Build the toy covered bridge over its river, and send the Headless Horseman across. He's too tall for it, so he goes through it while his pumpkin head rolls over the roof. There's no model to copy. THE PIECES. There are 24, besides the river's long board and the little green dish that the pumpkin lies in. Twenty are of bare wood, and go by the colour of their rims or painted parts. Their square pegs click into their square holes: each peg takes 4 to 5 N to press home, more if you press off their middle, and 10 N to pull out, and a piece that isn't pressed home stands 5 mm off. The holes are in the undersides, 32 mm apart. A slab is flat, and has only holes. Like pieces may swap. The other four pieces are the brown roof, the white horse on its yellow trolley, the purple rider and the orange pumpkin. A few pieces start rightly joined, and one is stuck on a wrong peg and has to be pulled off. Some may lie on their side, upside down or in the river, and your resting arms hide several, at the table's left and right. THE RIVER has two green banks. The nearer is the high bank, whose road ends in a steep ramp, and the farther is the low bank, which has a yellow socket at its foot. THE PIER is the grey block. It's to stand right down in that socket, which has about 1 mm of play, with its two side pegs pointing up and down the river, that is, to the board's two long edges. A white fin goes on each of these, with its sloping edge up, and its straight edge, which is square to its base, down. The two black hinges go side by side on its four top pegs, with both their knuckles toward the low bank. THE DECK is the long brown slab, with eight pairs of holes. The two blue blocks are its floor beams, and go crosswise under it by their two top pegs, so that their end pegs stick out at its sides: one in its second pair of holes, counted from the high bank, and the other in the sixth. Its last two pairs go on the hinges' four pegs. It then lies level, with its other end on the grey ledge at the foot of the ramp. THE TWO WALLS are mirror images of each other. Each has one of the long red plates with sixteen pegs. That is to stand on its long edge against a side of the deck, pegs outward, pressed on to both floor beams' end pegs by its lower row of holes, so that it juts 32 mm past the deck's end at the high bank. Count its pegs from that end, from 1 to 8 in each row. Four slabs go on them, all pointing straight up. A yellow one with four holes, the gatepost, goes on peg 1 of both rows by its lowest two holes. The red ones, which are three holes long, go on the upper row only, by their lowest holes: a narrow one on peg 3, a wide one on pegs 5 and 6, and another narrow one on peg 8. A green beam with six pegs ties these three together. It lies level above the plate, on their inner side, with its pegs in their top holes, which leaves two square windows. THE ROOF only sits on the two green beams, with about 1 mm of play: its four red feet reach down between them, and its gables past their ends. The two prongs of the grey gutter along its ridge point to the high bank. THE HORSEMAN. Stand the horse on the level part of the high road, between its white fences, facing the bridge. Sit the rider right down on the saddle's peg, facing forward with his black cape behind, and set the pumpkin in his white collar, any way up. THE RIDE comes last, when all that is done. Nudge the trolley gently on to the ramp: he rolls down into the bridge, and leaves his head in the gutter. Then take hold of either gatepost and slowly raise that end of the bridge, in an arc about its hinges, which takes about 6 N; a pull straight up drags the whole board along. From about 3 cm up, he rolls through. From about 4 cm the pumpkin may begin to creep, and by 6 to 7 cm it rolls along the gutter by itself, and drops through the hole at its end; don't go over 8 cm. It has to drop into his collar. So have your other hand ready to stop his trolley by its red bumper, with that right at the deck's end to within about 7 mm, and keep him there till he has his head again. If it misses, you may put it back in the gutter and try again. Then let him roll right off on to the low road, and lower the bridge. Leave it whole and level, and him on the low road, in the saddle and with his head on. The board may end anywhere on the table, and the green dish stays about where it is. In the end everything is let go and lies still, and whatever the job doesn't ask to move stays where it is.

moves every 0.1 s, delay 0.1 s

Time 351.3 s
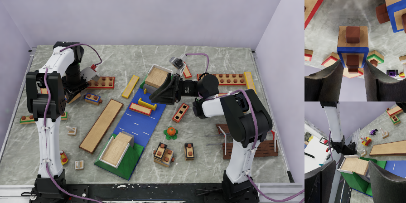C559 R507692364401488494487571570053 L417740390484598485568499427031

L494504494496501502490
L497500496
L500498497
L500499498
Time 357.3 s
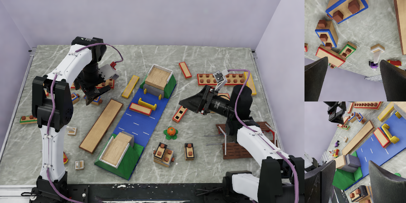C559 R538697364418516554545577545053 L442724384486599495559504419086

R516500498500508492500 L540504495504504495500
R517500499500508491500 L541504495504504496500
R520497499500509490500 L546505493504505495500
R516493501502507491500 L540505494503505496500
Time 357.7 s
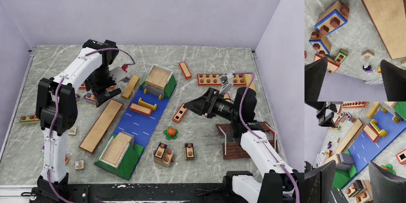C559 R543700363424525560554576537053 L454723382489599499554505416086

R517489502502507490500 L541506493503505495500
R519490502501507489500 L540505492503504495500
R523490501501509488500 L545505490503505495500
R518489501502506490500 L539505492503504495500
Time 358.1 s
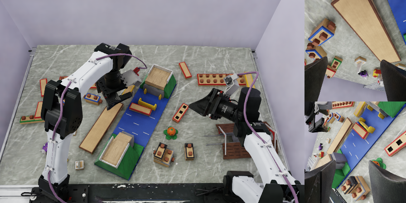C559 R549700363432533565563571530053 L465723379492600501548505413086

R519490500501506489500 L541505490502505495500
R520490500500506488500 L541505490503504494500
R525489500500508486500 L546504488503505494500
R519488500501506489500 L540504491503504494500
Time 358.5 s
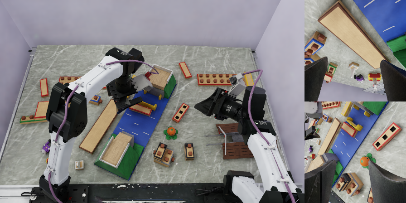C559 R554701363440543568572566522053 L476723375495600503543505410086

R520489500501506488500 L542504490503505494500
R521489500500506488500 L542503491503504493500
R525488501499507486500 L548503489503505493500
R520487502501505488500 L542503491503505493500
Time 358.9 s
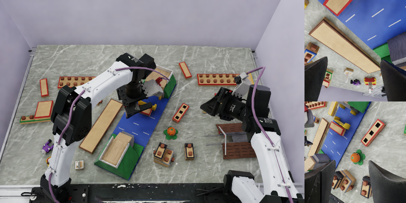C559 R560700362450551570580559514053 L486723370498600504538504408086

R520489501499504488500 L545503491503505493500
R521491500497504487500 L544506490502505493500
R525490501496505486500 L549506487502505493500
R520489501499504488500 L543509489501505494500
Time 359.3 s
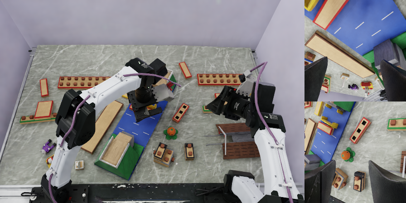C559 R566700362460560569586550506053 L496721366504600506532505405086

R521490500498503488500 L544512487500505494500
R522492499496503487500 L544516486499505495500
R525489501495504486500 L549518484499505494500
R520489502498503488500 L543519487499505495500
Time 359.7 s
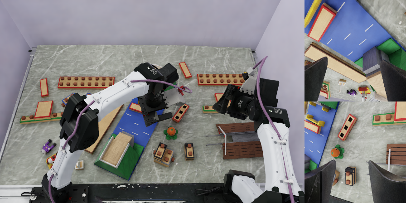C559 R572700361470569566591541499053 L507720361509599507526504404086

R520490500497502488500 L543519484499505495500
R522491499496502487500 L543518484499505495500
R525489501494502486500 L549518481499506494500
R520489502497502488500 L543519484499505495500
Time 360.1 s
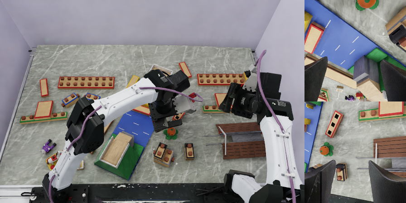C559 R578700361479576561595531494053 L516720355514599506520503402086

R520490501496501488500 L543520481498505495500
R522490499494501488500 L543520480498505496500
R525489500493501487500 L547520478498506495500
R520489501495501489500 L540520481498505496500
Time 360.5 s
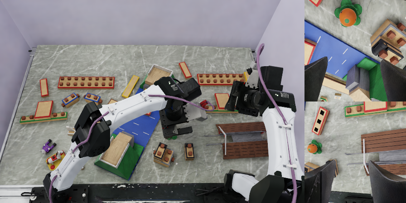C559 R584699361488583554597520490053 L527721349518598505514502401086

R519491500495500490500 L539521478497506496500
R518490500495500490500 L538521480498505495500
R519489502495500490500 L540520481498505495500
R518489502496500491500 L538521480498505495500
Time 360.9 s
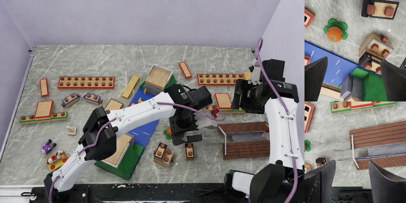C559 R589699360496588547599511488053 L535722342522598503509501400086

R514490501497499493500 L533520484498504496500
R512490502499499494500 L526523488498503497500
R510489504500499495500 L523525492499502498500
R509489506501499496500 L522526493499502498500
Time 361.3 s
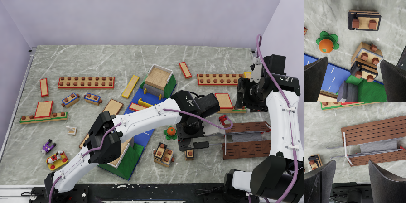C559 R591699360500591542599506488053 L540723338524597501505500400086

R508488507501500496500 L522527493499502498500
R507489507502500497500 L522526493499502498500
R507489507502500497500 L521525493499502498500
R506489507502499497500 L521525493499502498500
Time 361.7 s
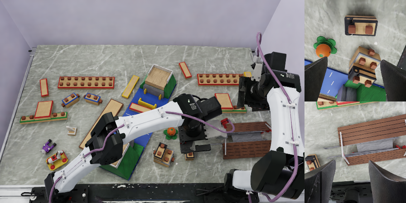C559 R593699361501591540599504488053 L542725337524597501503500400086

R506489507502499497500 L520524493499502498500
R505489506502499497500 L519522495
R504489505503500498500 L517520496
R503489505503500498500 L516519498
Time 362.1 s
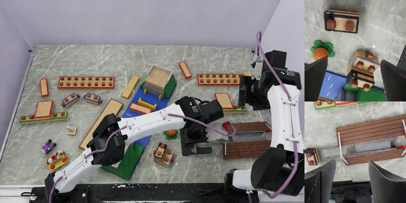C559 R594699361502592539599503488053 L543727336524597500502500400086

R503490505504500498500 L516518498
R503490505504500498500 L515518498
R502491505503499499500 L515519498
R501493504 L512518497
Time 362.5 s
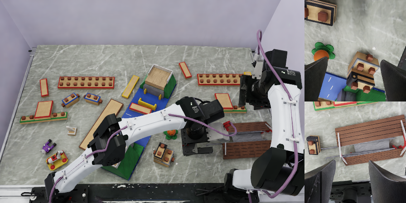C559 R594697362503591541599502488053 L545728336525597500502500400086

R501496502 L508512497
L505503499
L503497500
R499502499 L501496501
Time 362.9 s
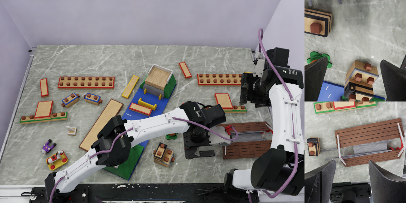C559 R595696363504591542599501488053 L547732335525597499501499400086

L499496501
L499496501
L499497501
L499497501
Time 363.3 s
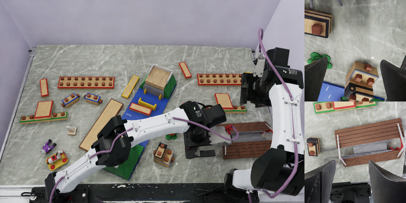C559 R595696363504591542599501488053 L548732335526597499502499400086

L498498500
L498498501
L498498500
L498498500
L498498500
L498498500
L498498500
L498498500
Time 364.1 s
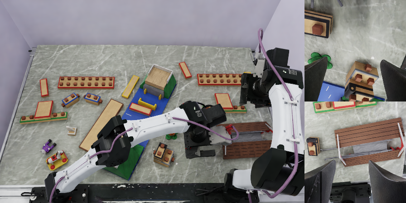C559 R595696363504591542599501488053 L547732335526597499502499400086

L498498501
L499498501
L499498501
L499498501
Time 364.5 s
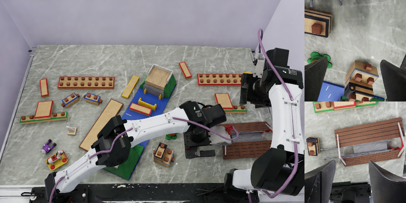C559 R595696363504591542599501488053 L547732335525597499502499400086

L500498501
hold
R495502500500494500534 L491486501500497501500
R491506500500488499534 L482474502500494502500
R489507500500485499524 L477468502499492502500
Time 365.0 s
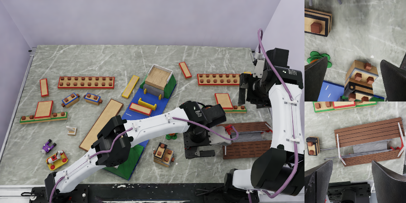C559 R595697362503591540600501490085 L546731334524597498502498400086

R486507501501482500500 L474460503500490501500
R483505503502480500500 L472459506501489501500
R481505503502479501500 L468462506501488502500
R484503504503483501500 L473477504500490503500
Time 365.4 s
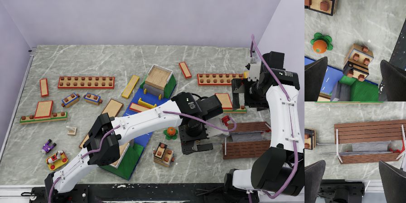C559 R592701361498593538600500505086 L540716335528596501510498401086

R484504504503483501500 L472480505500489503500
R484505503503483501500 L470480506500488503500
R481506502503481501500 L466476507500487503500
R484504503503484502500 L473480507501489502500
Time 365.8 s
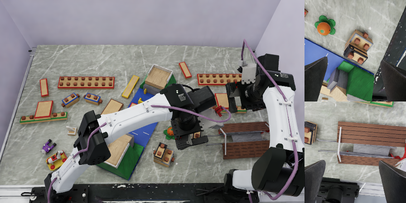C559 R589704360493593536598500519086 L533707336527596503520498402086

R484504503503484502500 L471479508501488501500
R483504503503483502500 L468482508501487502500
R480507502503481502500 L462482509501484502500
R483504503503484502500 L471487509501487502500
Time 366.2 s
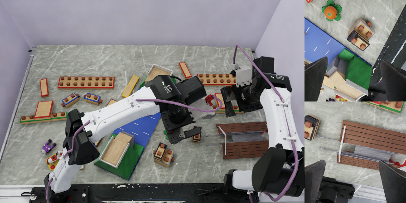C559 R586707359488593534595500532086 L524699337529596507530498405086

R483504503503484503500 L469489509501486501500
R483504503503483503500 L467491509501485501500
R480507502503480503500 L459493511501483502500
R482505501503484503500 L470494512502486501500
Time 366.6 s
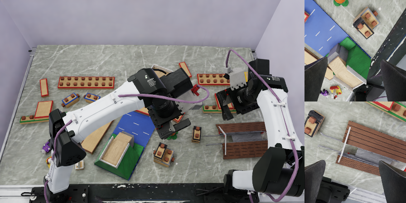C559 R583709359483593532589501545086 L514693339528595511542498409086

R482505502503484503500 L468496512503485500500
R481506502503483503500 L466501511502485501500
R479507501504480504500 L458504512501482501500
R478509500503479504500 L457502516503481500500
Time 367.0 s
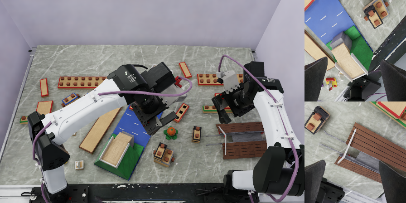C559 R579712358478593529582501557086 L502690340526595516554499416086

R478509500504479504500 L457502517504481499500
R477508501504479504500 L459504516504481499500
R481504502504483504500 L474506514503487500500
R481504502504483505500 L474508515503486500500
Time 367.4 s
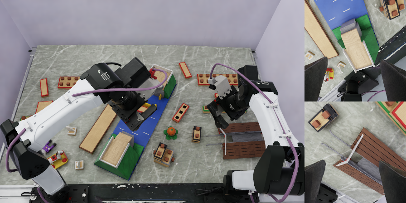C559 R575716356473593526572502570086 L487688342525594523568500427086

R481505501504483505500 L472510516502486500500
R478509499503481505500 L462513516502483501500
R476510498503479505500 L457511518503482500500
R476509499504479506500 L458512518504482500500
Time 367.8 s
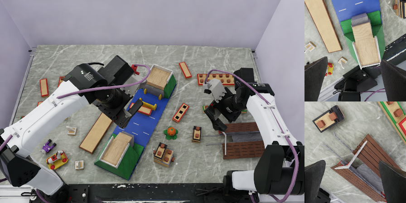C559 R572719356468592523561502579086 L475689344522594527578500438086

R476510499504479506500 L459514518504483500500
R480507500503484506500 L473513516503488500500
R480506500503483506500 L473514517503488500500
R479507500503483506500 L471516517503488501500
